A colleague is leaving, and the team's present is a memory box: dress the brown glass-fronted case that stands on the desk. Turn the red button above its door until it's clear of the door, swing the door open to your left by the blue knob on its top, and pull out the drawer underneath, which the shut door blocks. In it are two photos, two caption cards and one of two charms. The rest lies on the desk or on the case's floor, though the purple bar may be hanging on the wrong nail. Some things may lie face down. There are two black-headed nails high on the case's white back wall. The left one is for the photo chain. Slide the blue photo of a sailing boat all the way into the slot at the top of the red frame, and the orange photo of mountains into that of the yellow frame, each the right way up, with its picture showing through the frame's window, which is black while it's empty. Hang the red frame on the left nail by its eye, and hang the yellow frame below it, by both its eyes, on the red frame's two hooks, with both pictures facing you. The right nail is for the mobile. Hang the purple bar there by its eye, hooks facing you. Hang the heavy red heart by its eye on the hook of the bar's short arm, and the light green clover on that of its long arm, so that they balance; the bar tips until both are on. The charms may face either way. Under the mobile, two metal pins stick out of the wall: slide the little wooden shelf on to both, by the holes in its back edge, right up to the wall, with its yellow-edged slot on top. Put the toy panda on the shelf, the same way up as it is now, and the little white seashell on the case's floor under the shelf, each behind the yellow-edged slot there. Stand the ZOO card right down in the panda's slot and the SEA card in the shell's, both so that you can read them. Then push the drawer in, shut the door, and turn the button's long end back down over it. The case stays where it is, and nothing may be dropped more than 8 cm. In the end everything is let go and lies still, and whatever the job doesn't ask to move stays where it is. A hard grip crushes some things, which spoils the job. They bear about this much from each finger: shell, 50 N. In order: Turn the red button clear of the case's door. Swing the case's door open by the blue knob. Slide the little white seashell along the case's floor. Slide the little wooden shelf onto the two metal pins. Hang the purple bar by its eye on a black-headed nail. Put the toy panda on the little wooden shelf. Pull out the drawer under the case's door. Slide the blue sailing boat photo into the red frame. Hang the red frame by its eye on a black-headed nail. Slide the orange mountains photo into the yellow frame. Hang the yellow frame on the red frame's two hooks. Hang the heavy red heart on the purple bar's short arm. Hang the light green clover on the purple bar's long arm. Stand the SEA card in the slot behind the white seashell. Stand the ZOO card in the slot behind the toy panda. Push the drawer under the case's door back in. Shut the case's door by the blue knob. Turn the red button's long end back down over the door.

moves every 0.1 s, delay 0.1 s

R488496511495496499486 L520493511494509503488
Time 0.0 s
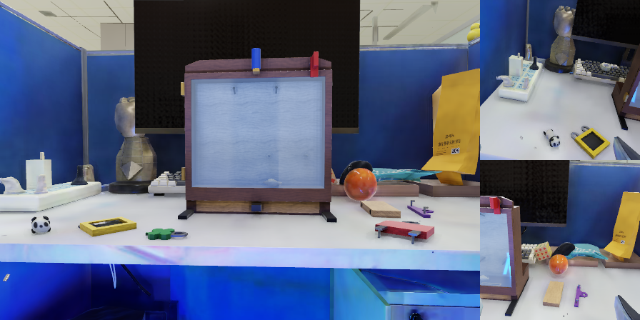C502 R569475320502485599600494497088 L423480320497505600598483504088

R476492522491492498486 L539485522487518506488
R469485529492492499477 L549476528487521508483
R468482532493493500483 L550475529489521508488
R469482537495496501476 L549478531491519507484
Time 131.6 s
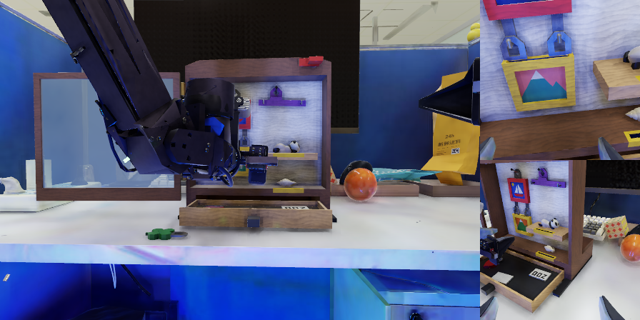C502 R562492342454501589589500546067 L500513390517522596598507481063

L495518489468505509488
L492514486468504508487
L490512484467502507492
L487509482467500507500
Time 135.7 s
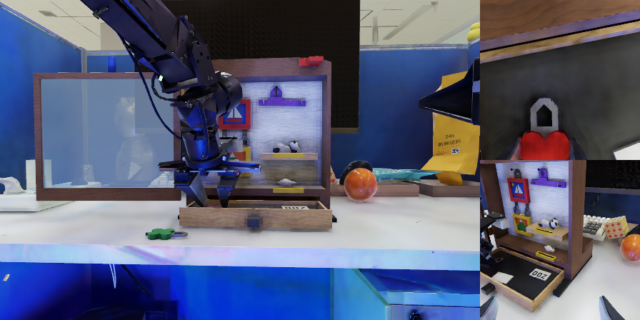C502 R562492342454501589589500546067 L493531382512589543597499474031

L499501499500500500469
L499501498499500500469
L499501498
L499501498
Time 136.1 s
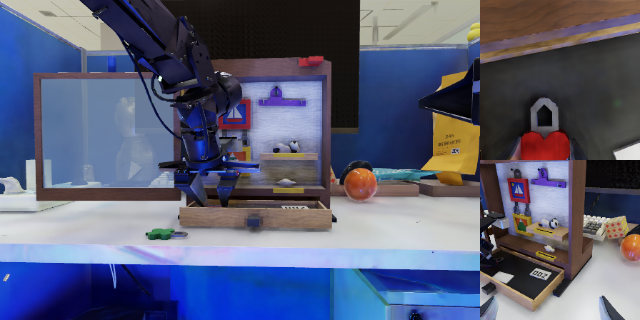C502 R562492342454501589589500546067 L493531382512589544597499474031

L499501498
L499501498
L499501498
L499501498
L499501498
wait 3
L499487496
L498473493
L504463499508501501490
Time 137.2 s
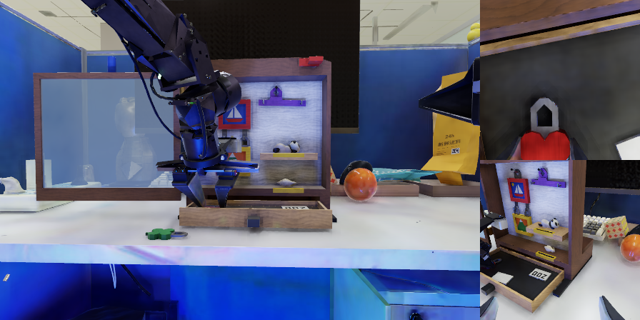C502 R562492342454501589589500546067 L491530378510592539596501473031

L512456510518503499490
L522457520531505500490
L528459527541506500490
L531453529546504498490
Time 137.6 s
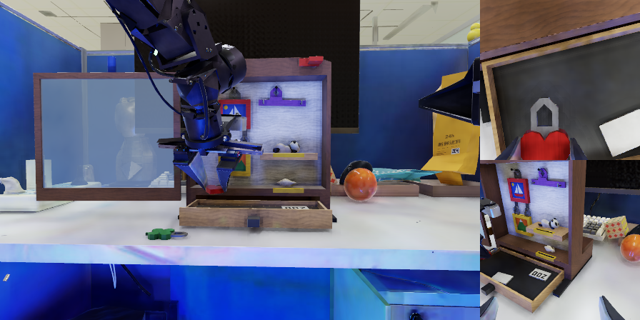C502 R562492342454501589589500546067 L495520380510578561594512469031

L531444528546502495490
L527436524545499491490
L525434520544498489490
L522434515543497486490
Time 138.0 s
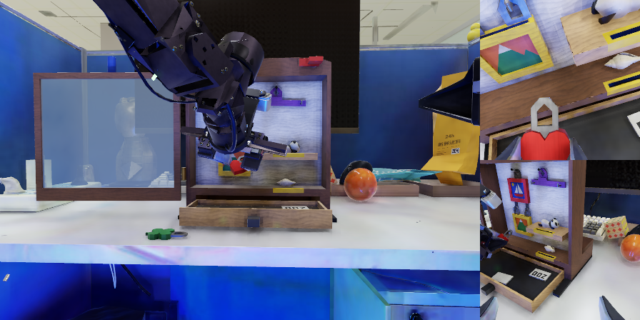C502 R562492342454501589589500546067 L505507387515539591594522475031

L520438511541496484490
L516446506540496482490
L513448502540497480490
L506454497541497479490
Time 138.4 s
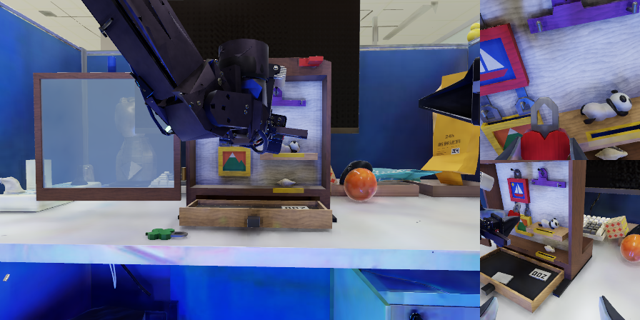C502 R562492342454501589589500546067 L513494390515493599598515486031

L501460492543497478490
L499470496529499485490
L498476502515500492490
L499476506508501495490
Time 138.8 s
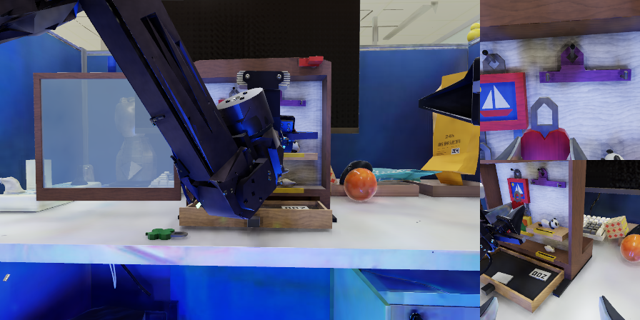C502 R562492342454501589589500546067 L515488391509460591600502491031

L498484506506501496490
L500490504504501497490
L501489501504501497490
L501487498505501497490
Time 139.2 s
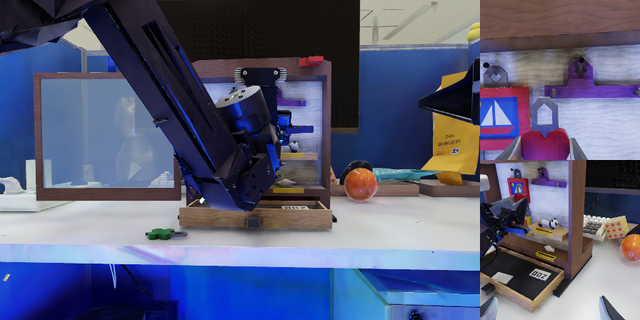C502 R562492342454501589589500546067 L514487395508459591600502492031

L500488497505501497490
L500488496505501497490
L500487496505501497490
L500486496505501497490
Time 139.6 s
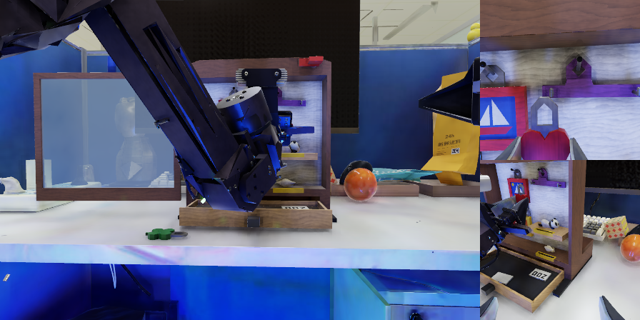C502 R562492342454501589589500546067 L514487395508458590600502492031

L499490496503501497490
L500494497
L500496498
L500496499
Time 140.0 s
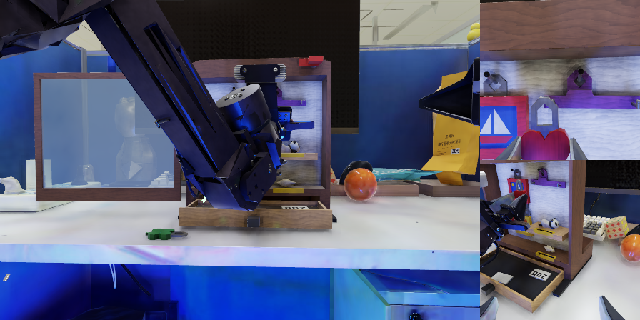C502 R562492342454501589589500546067 L514485394508456590600500491031

L500496499
L500497500
L500497500
hold
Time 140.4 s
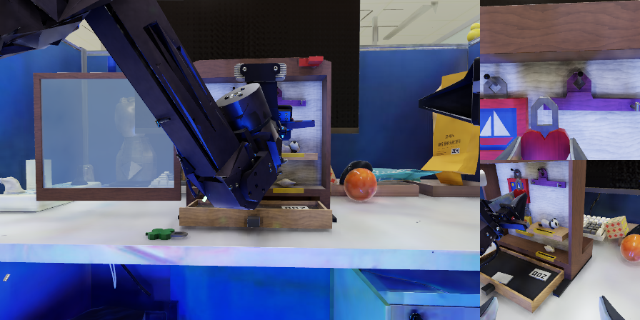C502 R562492342454501589589500546067 L514485394508456589600500491031

hold
hold
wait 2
L501501506
L502501511
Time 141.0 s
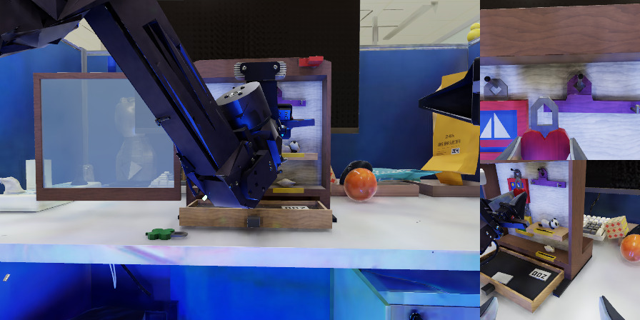C502 R562492342454501589589500546067 L514483394508455589600499491031

L502505513
L501511510
L500510508
L500507509
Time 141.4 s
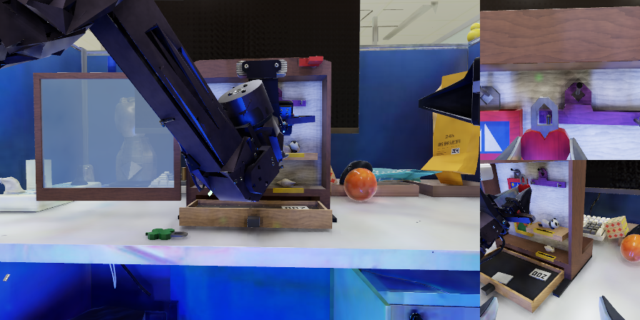C502 R562492342454501589589500546067 L514482398507455589600499491031

L502508509
L502509510
L501509510
L500509507
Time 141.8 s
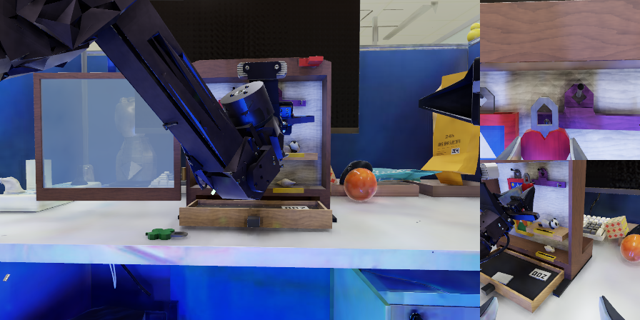C502 R562492342454501589589500546067 L515482401508455589600499491031

L500509504
L500508503
L500508502
L500508502
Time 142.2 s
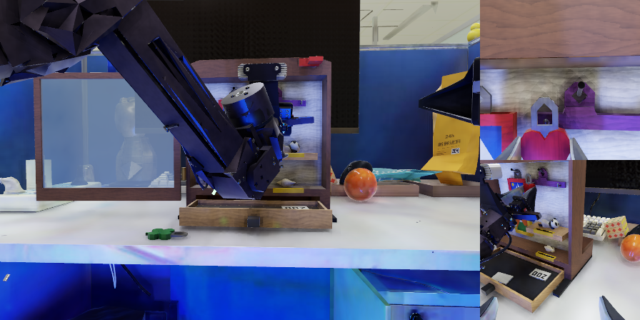C502 R562492342454501589589500546067 L515483401508455589600499491031

L500508502
L499505502
L499502501
hold
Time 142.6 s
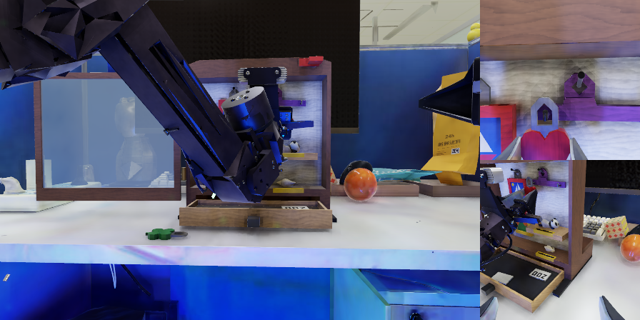C502 R562492342454501589589500546067 L515484402508456589600500491031

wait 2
L500501503
L501500506
L501500508
L501501507
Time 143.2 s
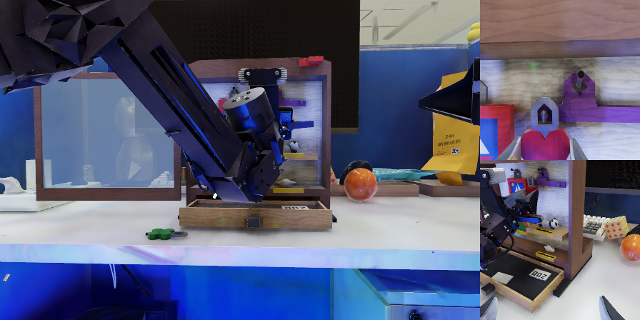C502 R562492342454501589589500546067 L516484403508455589600500491031

L500504504
L500507502
L501506500
L501504500
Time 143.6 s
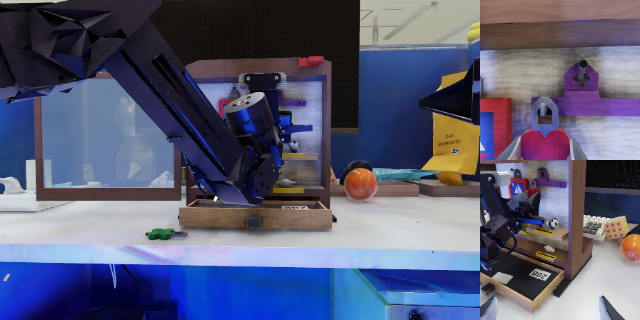C502 R562492342454501589589500546067 L516487405508456590600501491031

L501502500
L502502500
L503503500
L504504499
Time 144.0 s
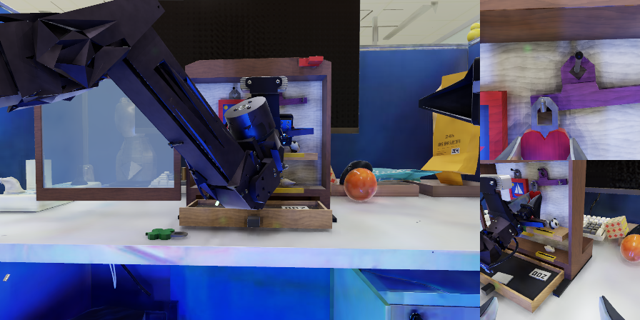C502 R562492342454501589589500546067 L517487405508455589600500491031

L505504499
L503502500
hold
hold
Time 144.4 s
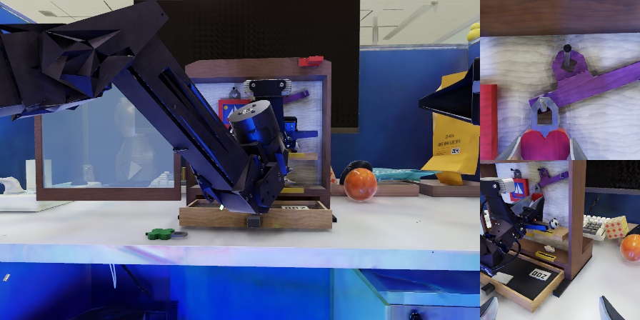C502 R562492342454501589589500546067 L518488405509455589600500490031

hold
hold
hold
hold
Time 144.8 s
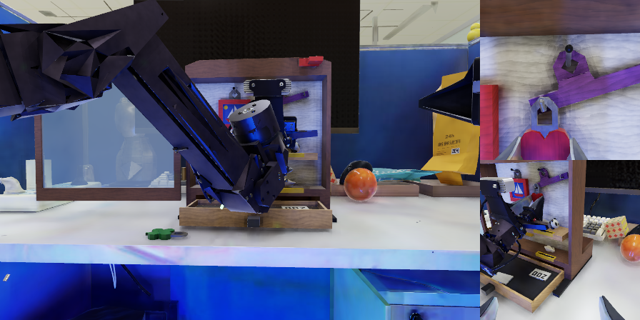C502 R562492342454501589589500546067 L518488405508456589600499491031

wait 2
L500501500500499500520
L500500500501499500520
L501501499501500500515
hold
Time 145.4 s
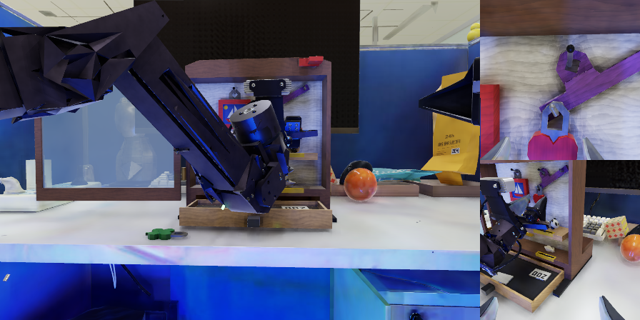C502 R562492342454501589589500546067 L518489405507456589600499491049

hold
hold
hold
hold
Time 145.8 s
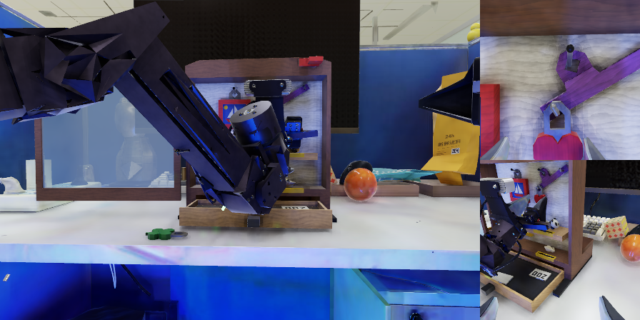C502 R562492342454501589589500546067 L518489405507455589600499491049

hold
L500504492
L499508484
L498511473500500500500
L496507465500500499500
L499496478491501510500
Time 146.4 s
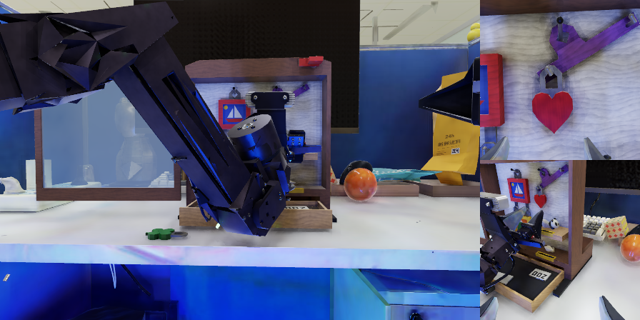C502 R562492342454501589589500546067 L518496395510457590599502490049

L504486494482503523500
L499488500476504531500
L493506498473506535500
L485529492470507538500
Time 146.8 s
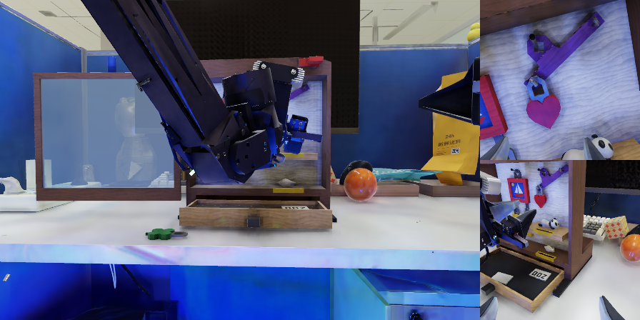C502 R562492342454501589589500546067 L518493392525489596593532479049

L478537486470509538500
L470540480470510537496
L465542476470512536500
L461542471469514534500
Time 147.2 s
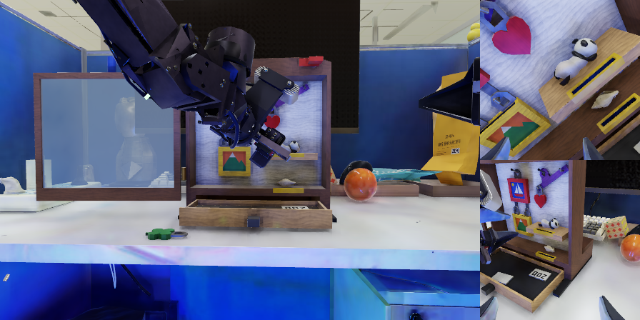C502 R562492342454501589589500546067 L508506385532539587565557451046

L458541467469515532500
L457534464468517528500
L456527462467519524500
L456518460466521519500
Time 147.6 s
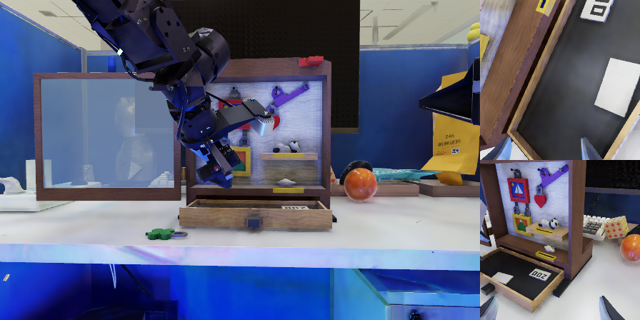C502 R562492342454501589589500546067 L493519374526579555531548418046

L457512458465522515500
L461504459465522509500
L463501457464522505500
L477510470476514502500
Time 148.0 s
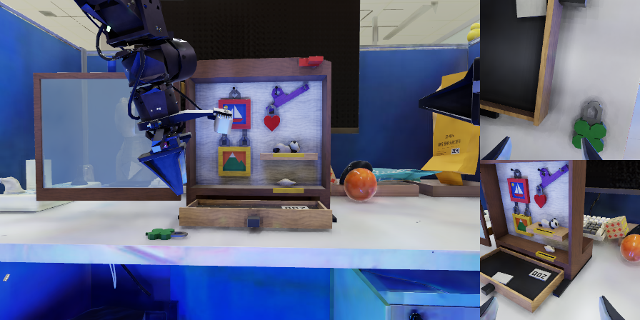C502 R562492342454501589589500546067 L478519362524596511502511401046

L492523482488507501500
L501518491496503500500
L501507496
hold
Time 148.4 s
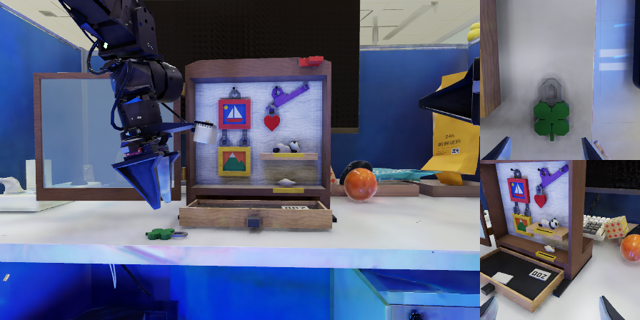C502 R562492342454501589589500546067 L476525358524597501496502400046

L499499498
L499499497
L498499497
L498499497
L499499498
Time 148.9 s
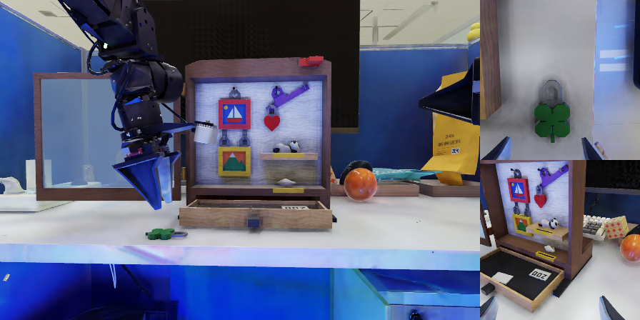C502 R562492342454501589589500546067 L476525358524597500496501400046

hold
hold
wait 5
L501509501
L502516501500501500500
